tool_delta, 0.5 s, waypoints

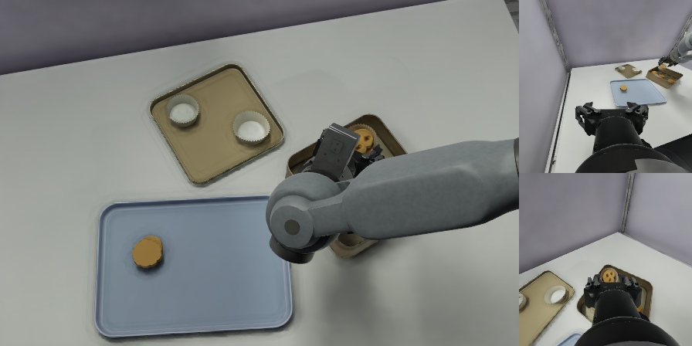R 161 913 472, 37 65 67, 87 0 -48, 56. L -292 842 98, 5 60 80, 100 -1 -5, 102. Camera 1005, 0 91 41, 100 0 0

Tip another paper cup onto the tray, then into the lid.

R446450420552501453498
